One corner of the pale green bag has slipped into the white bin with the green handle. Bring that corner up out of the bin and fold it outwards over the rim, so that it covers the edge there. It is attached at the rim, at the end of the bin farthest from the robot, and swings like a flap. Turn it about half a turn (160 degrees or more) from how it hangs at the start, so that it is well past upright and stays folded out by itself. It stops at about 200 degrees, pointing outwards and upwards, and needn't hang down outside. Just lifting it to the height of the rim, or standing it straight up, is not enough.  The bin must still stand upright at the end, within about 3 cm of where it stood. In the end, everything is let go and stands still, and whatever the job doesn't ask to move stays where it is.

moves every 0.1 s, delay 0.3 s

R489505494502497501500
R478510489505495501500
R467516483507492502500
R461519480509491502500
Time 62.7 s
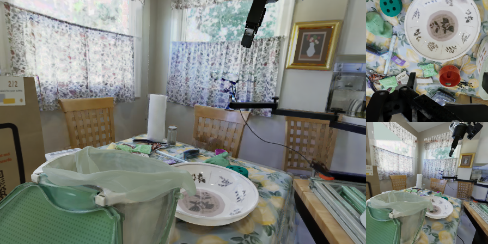C512 R538480394483597517470511405089e660419334

R459521480510491502500
R459521481511491502500
R459520482511491502500
R458520482511491503500
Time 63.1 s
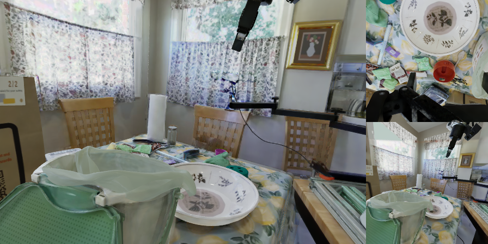C512 R528485387479595522478517404089e657417335

R469514488508494502500
R469515487507494502500
R467515486508493502500
R461517483509492503500
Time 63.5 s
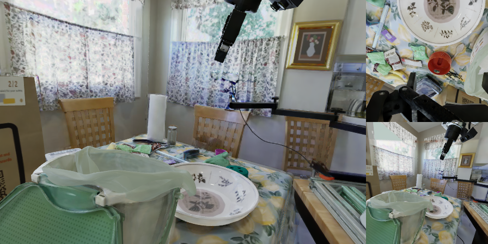C512 R517491381474592529487526404089e651414336

R470514487507494502500
R468516486507494502500
R466516487508493503500
R460517485509492503500
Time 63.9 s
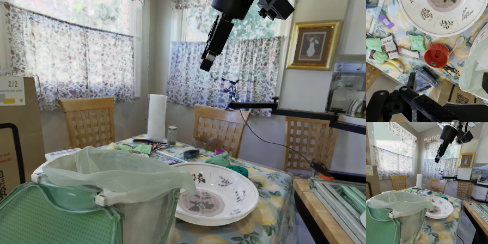C512 R508495376470590533494532406089e644411337

R468513490507494502500
R466514490507494502500
R462514489508493503500
R456516486509492504500
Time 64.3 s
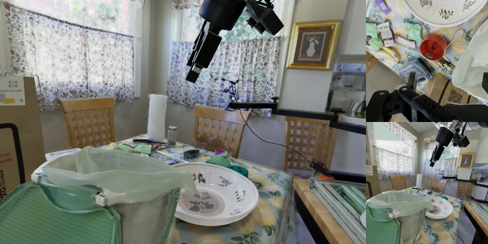C512 R500501371465587536501539408089e636410337

R465513489507494503500
R463516488506494502500
R460516488507493503500
R455518485508492503500
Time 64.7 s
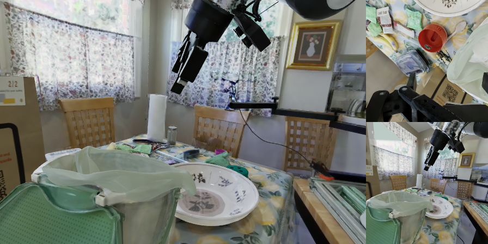C512 R493505367461583540506546411089e628409337

R463515488505494503500
R462517486505494503500
R459518486506493503500
R455520483507491504500
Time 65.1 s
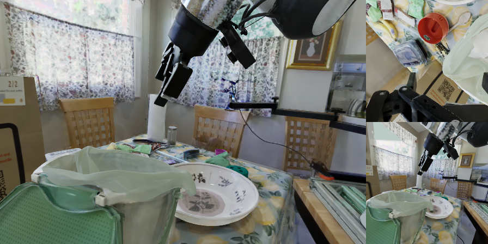C512 R484511362456579544512553416089e616408339

R464516487505494503500
R464519488505495502500
R463519489506495503500
R463519488507494503500
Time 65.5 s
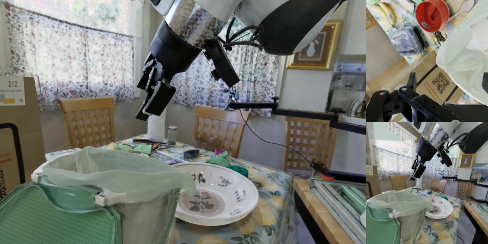C512 R475517357450575544518559421089e606409343

R466518488506494503500
R470517489505495502500
R473513491505496503500
R477510492505497503500
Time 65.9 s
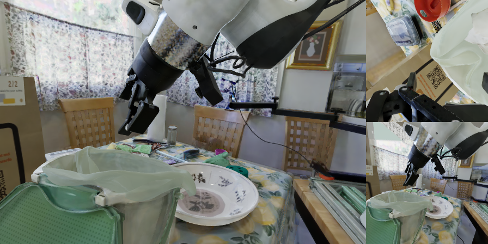C512 R468523353446571545523564426089e596412348

R480508493504498503500
R483506494503499502500
R484504496503499502500
R485503496503499502500
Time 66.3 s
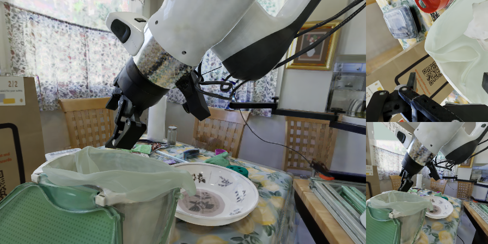C512 R463528351443569545525566430089e589415351

R486503496503499503500
R487503497503499503500
R489501498503499503500
R490499499502500502500
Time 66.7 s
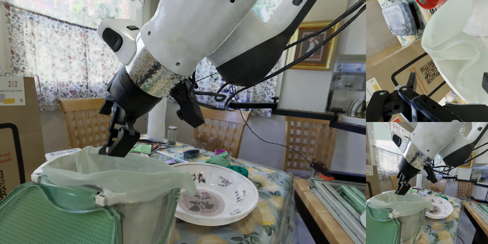C512 R461530349442568545526568431089e585416352

R491497500
R492496500
R493496500
R494497500
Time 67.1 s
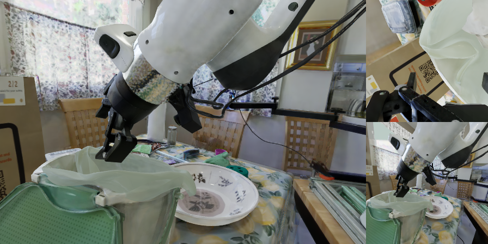C512 R460532349442568545527568432089e584417352

R494497500
R496499500
R498500500
hold
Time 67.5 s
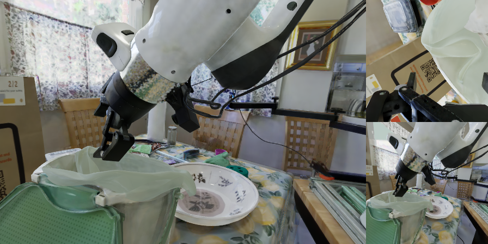C512 R459531349441567546526569433089e583417352

hold
hold
hold
hold
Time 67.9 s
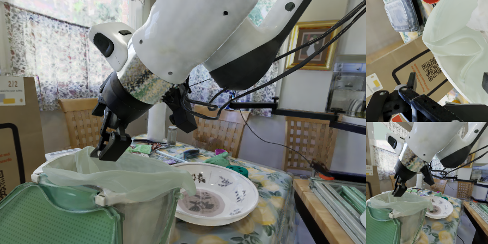C512 R458531349441566546525570433089e582418352

R500509503
R499519505500501500500
R496531507
R492539508500502499500
R485541508
R479540507
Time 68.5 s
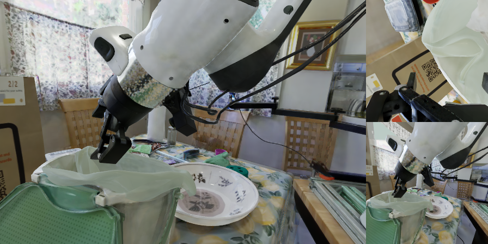C512 R458534350441565547524570433089e580419353

R475534505
R474529505
R475522505
R477517505
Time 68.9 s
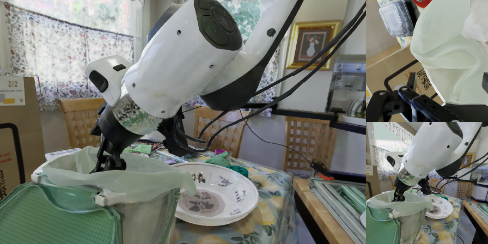C512 R454545352442565548524570433089e573425357

R480512505
R483509505
R487506504
R490504503
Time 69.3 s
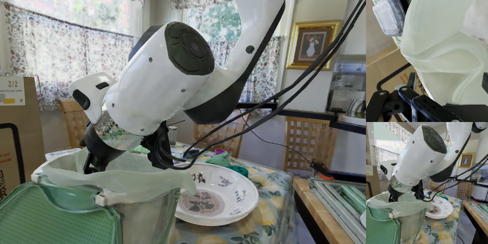C512 R448550353442566548523570432089e566430359

R494500504
R497497504
R502494505
R506492505
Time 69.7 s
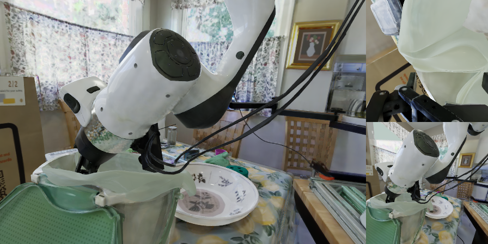C512 R445551353442566548522569431089e564432359

R510490505
R514486506
R518483507
R523482508
R525480510
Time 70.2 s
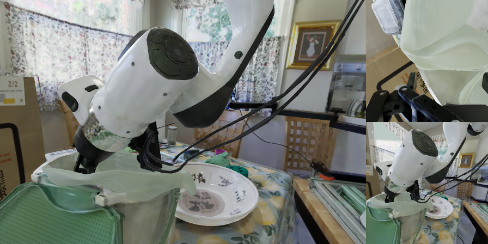C512 R444550354441565548522570432089e565432359

R526479510
R524475511
R522473512
R518469512
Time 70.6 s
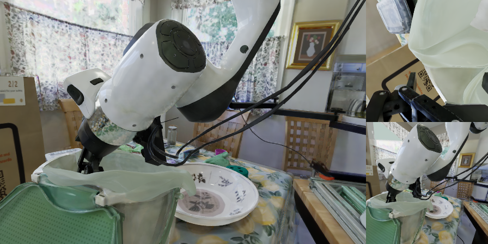C512 R447546354440564548522571433089e567429359

R515468511
R510469509499500497500
R507470508499500497500
R501472506499499497500
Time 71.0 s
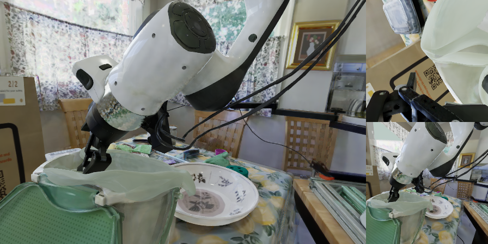C512 R448540356440564549522571433089e571426358

R496474504498499497500
R489478502498498497500
R485482501498498497500
R488488500498498497500
